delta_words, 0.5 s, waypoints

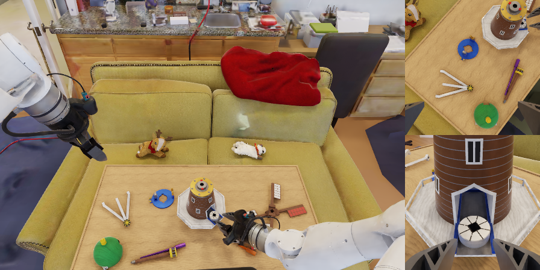R 87 880 503, -63 48 62, 70 0 71, 37. L -279 514 503, 27 94 22, 64 0 -77, 87. Camera 979, 1 68 74, 100 -2 0

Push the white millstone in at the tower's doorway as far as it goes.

R right 2 down 10 tipaway 5 tipleft 5 close 37 L left 1 down 1 tipaway 0
